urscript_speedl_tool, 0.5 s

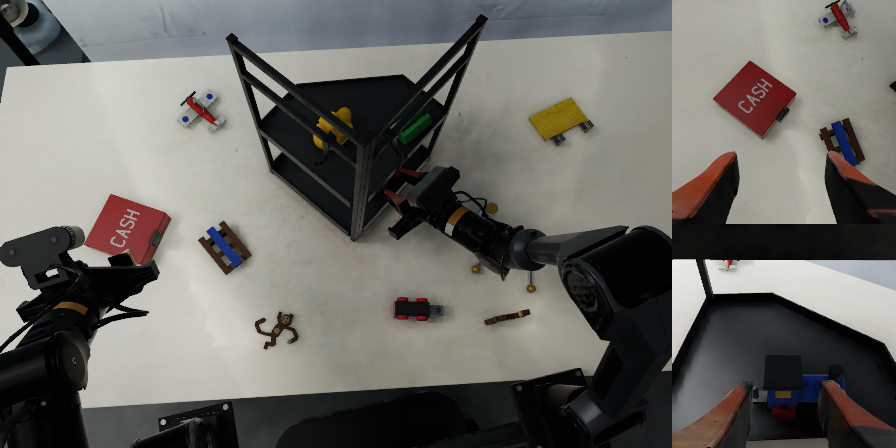R 103 799 340, -65 39 65, 70 1 71, 45. L -312 624 147, -16 78 60, 95 -4 31, 55. Camera 874, -1 95 31, 100 1 0

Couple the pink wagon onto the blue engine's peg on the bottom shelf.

speedl(in_tool([0.001, -0.001, -0.036, 0.00, 0.00, 0.00]), a=5) # right
rq_move(140) # right
speedl(in_tool([0.000, 0.000, 0.000, 0.00, 0.00, 0.00]), a=5) # left
rq_move(113) # left
